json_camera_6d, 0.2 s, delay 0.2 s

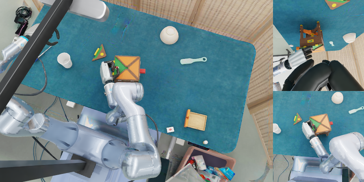R -104 -123 1149, 43 -22 88, -74 -64 20, 9, tips -18 93 109, -40 102 140, -39 76 93, -50 75 74, -64 75 60. L -382 -247 1064, 76 29 58, 22 -96 20, 14, tips 9 96 116, 33 107 145, 30 72 85, 43 78 70, 57 75 56. Camera 1224, 0 -30 -95
{"right": {"position": [-0.104, -0.123, 1.149], "rotation": [-0.516, 0.737, 0.436, -0.741, -0.640, 0.205], "gripper": 0.009, "thumb": [-0.018, 0.093, 0.109], "index": [-0.040, 0.102, 0.140], "middle": [-0.039, 0.076, 0.093], "ring": [-0.050, 0.075, 0.074], "little": [-0.064, 0.075, 0.060]}, "left": {"position": [-0.382, -0.247, 1.064], "rotation": [-0.614, 0.022, 0.789, 0.219, -0.956, 0.197], "gripper": 0.014, "thumb": [0.009, 0.096, 0.116], "index": [0.033, 0.107, 0.145], "middle": [0.030, 0.072, 0.085], "ring": [0.043, 0.078, 0.070], "little": [0.057, 0.075, 0.056]}}

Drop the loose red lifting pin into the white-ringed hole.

{"right": {"position": [-0.104, -0.123, 1.148], "rotation": [-0.516, 0.732, 0.444, -0.740, -0.643, 0.198], "gripper": 0.021, "thumb": [-0.019, 0.092, 0.112], "index": [-0.040, 0.106, 0.142], "middle": [-0.039, 0.076, 0.093], "ring": [-0.050, 0.075, 0.074], "little": [-0.064, 0.075, 0.060]}, "left": {"position": [-0.383, -0.247, 1.064], "rotation": [-0.614, 0.021, 0.789, 0.220, -0.956, 0.196], "gripper": 0.015, "thumb": [0.009, 0.096, 0.116], "index": [0.033, 0.107, 0.145], "middle": [0.030, 0.072, 0.085], "ring": [0.043, 0.079, 0.070], "little": [0.057, 0.075, 0.056]}}
